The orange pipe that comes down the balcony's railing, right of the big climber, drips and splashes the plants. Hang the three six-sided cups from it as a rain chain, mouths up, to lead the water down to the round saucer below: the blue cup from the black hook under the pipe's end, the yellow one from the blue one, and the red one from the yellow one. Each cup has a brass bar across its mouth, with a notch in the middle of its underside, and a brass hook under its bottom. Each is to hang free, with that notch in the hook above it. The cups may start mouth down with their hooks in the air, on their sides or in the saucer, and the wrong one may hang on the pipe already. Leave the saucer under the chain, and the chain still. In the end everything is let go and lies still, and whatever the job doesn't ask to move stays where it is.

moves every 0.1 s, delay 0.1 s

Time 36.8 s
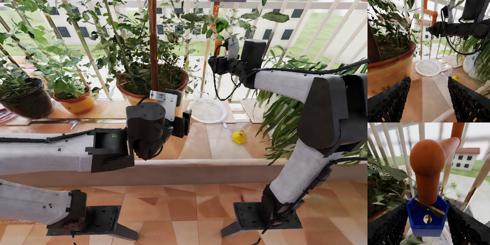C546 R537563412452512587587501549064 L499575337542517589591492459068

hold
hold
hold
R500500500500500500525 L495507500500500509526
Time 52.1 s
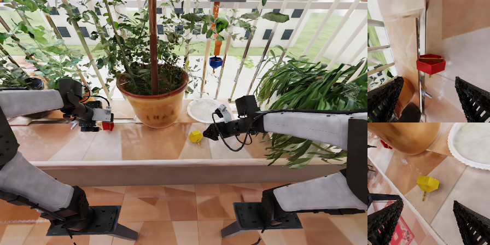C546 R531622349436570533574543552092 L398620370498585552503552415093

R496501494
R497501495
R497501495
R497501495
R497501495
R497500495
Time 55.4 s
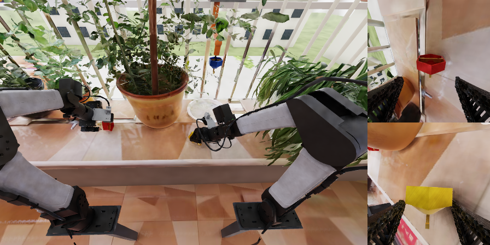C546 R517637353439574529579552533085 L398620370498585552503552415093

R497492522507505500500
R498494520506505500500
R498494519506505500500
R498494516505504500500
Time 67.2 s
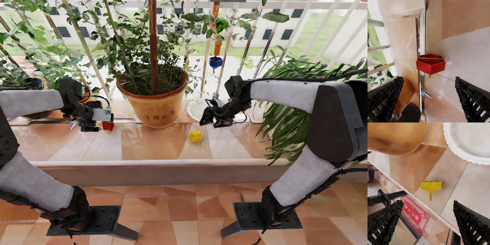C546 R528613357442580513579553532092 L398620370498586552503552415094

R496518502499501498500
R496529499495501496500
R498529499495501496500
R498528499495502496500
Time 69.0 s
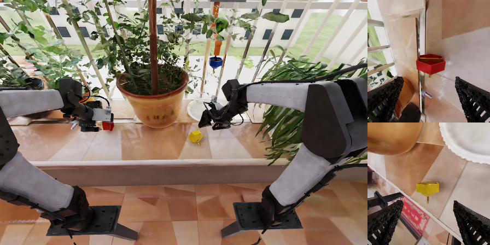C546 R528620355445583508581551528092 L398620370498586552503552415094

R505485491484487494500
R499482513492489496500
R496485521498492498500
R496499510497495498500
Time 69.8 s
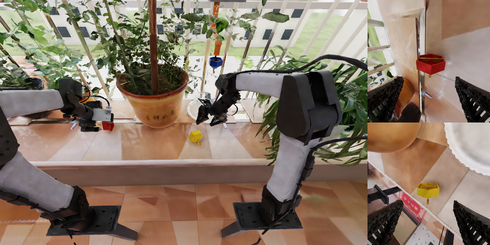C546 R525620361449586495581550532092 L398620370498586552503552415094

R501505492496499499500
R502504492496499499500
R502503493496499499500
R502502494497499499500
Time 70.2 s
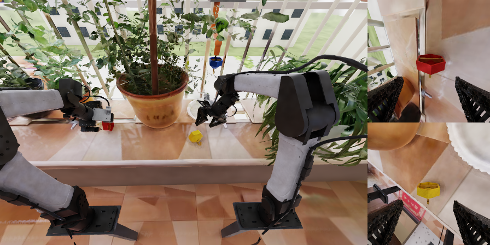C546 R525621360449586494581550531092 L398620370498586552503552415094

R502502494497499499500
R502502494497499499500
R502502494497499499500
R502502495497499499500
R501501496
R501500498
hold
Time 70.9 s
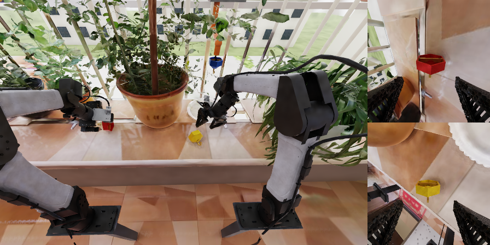C546 R525622359450586491581550530092 L398620370498586552503552415094

R500498501
R500498502
R500498502
R500498502
R500498502
R500498502
R500498502
R499498502
R496500507503501501500
R492503513506502502500
R485513511506502502500
R479523509506502502500
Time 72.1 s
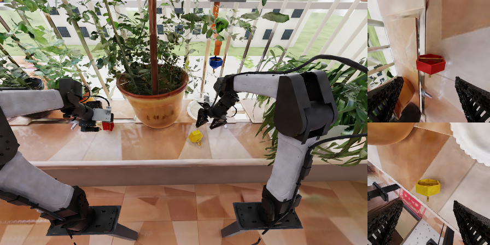C546 R524622360450586492581550532092 L398620370498586552503552415094

R478534502503502501488
R479539498500502501488
R484538496498502500493
R487534494498502500500
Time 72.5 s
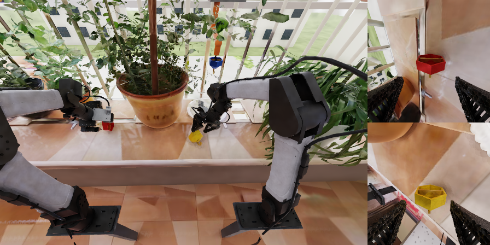C546 R518631357450586490580550533081 L398620370498586552503552415094

R491523497
R494514500
R496508503501503501500
R498507503
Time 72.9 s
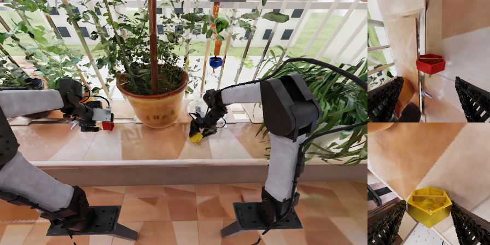C546 R516636356450586489580550532081 L398620370498586552503552415094

R498507501
R499506501
R499504500
R499502500
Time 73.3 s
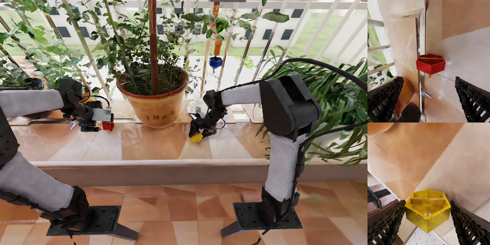C546 R516637357450586491581550530081 L398620370498586552503552414094

hold
hold
hold
hold
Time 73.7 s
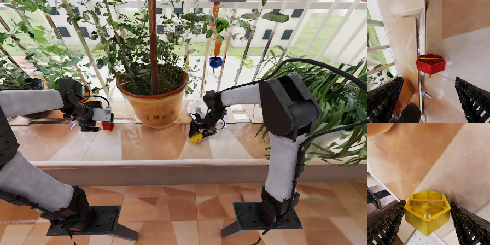C546 R516637357450586491581550530081 L398620370498586552503552414094

R500500499500499500460
R499500499500499500460
R500500499500499500460
R500500499500500500460
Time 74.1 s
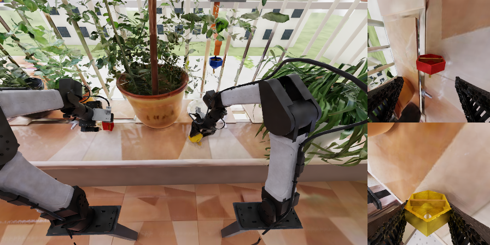C546 R516637357449586491581551530064 L398620370498586552503552414094

R504496494497499499460
R507493488495497498490
R510479497500498498490
R514465506504499498490
R512457525519502497490
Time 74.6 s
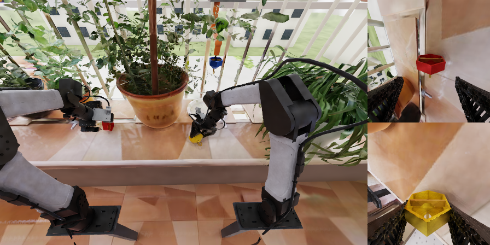C546 R517637355451587488581550530064 L398620370498586552503552414094

R506450544535503498490
R506448546547505497490
R507452541552507496490
R508454536554509495490
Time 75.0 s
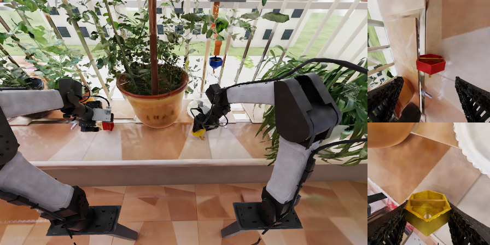C546 R521629361457589515585534541064 L398620370498586552503552414094

R507451540555511496490
R508441550558514498490
R509431557561516501490
R511423559561519504490
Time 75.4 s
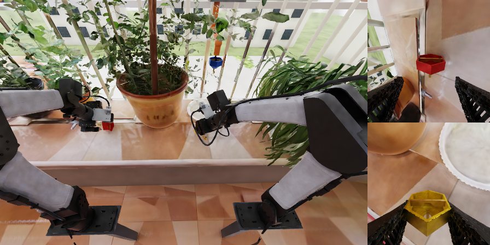C546 R524627364467579552589508545064 L398620370498586552503552414094

R512417559560521506490
R514413558558522509490
R517409556557523511490
R521409553555524513490
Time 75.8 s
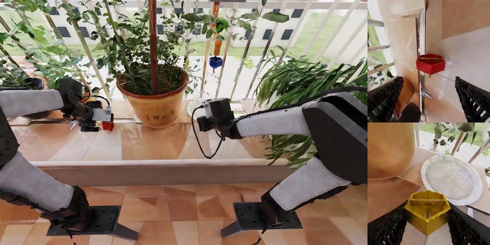C546 R527616376478549584595491530064 L398620370498586552503552414094

R525414549552525514490
R526424548546524514490
R527432547542523514490
R521438545533517513490
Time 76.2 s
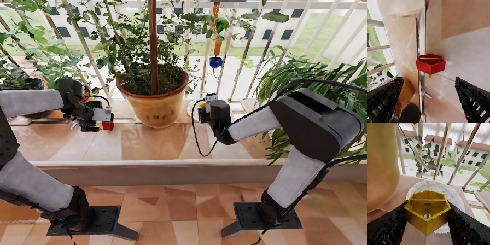C546 R532611389492521598599488510064 L398620370498586552503552414094

R516438543528512511490
R512427532524506511490
R509423524522503510490
R508427515520502509490
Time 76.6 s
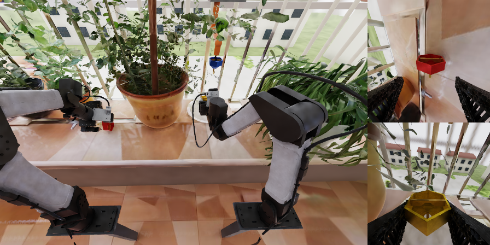C546 R535604399499508600600493501064 L398620370498586552503552414094

R507428511519502508490
R505434507518501507490
R505438505517501507490
R506441504516501507490
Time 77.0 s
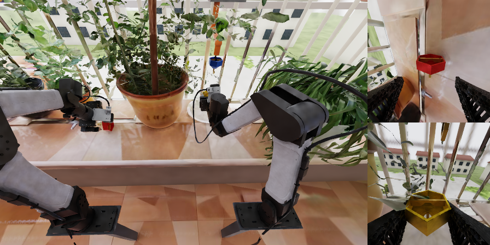C546 R535601400500505600600494500064 L398620370498586552503552414094

R506441504516501507490
R506441504516501507490
R505441504516501506490
R504446503515500506490
R502459501512500505490
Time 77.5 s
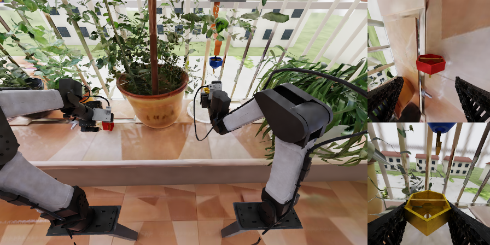C546 R537592402501497600600497499064 L398620370498586552503552414094

R500480499507500502490
R499497500
R499504500
R499506500
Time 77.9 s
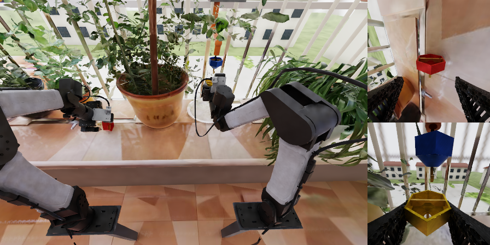C546 R537585401501490599600500499064 L398620370498586552503552414094

R499507500
R499506500
R499506500
R499506500
R499506500
R499506500
R500506500
R500506501
R499508502497498499490
R498509504496497499490
R500506508495496499490
R504502513495497499490
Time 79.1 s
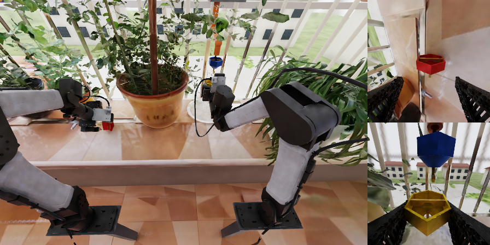C546 R536585402499490599600499501064 L398620370498586552503552414094

R506494514495498499490
R506485512497499500490
R502480507
R501474503
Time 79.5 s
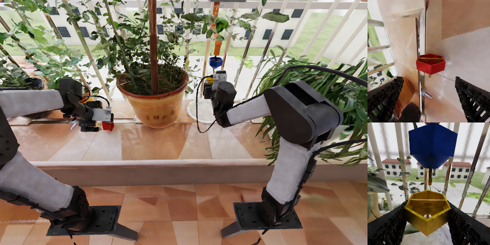C546 R538585405498493600600497501064 L398620370498586552503552414094

R501468500501499502490
R501463499503500503490
R502468501503500503490
R502475504
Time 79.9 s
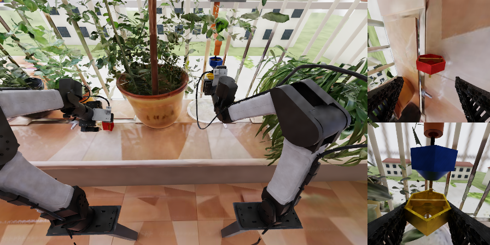C546 R538579406498492600600498502064 L398620370498586552503552414094

R502482506
R503484508
R503487509
R503491510
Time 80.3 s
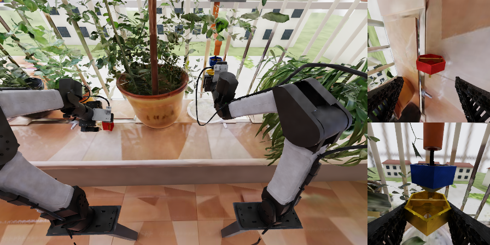C546 R538575408498491600600499502064 L398620370498586552503552414094

R501495508
R500500506
R500504505
R500505504
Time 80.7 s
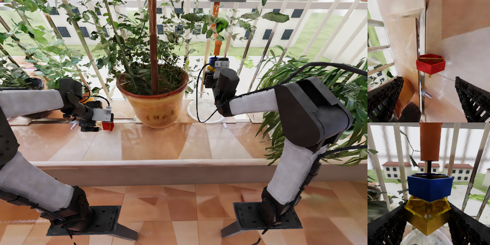C546 R538572409498489599600499502064 L398620370498586552503552414094

R500505504
R500504504
R501504504
R501503503
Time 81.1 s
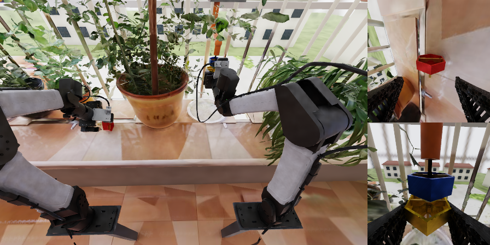C546 R538573409498491600600499502064 L398620370498586552503552414094

R500504502
R499503501
hold
hold
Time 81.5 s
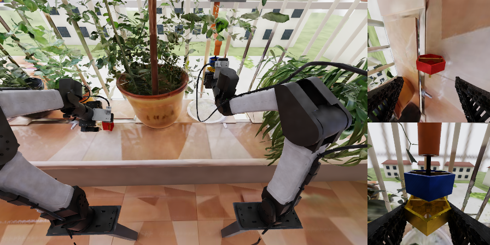C546 R538574410498492600600499502064 L398620370498586552503552414094

R500498500
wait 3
R500497498503500501490
R501495497505500502490
R501500496505500501490
R501506495504500501490
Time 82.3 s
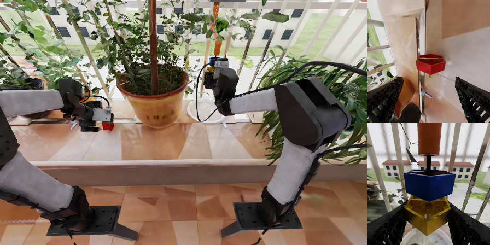C546 R538573410498491600600500502064 L398620370498586552503552414094

R501512497501500500490
R500517498498500499490
R500515498
R500512497
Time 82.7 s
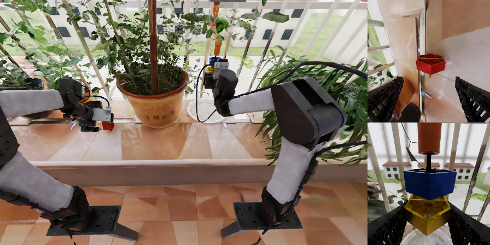C546 R538575411498490600600500502064 L398620370498586552503552414094

R501510496
R501509496
R501510496
R501508496
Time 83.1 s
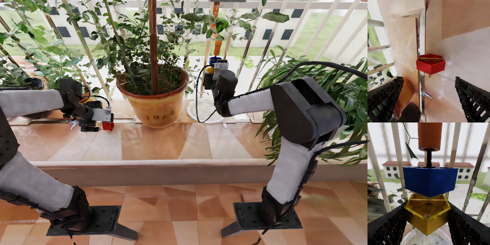C546 R538576410498491600600500502064 L398620370498586552503552414094

R501505497
hold
hold
hold
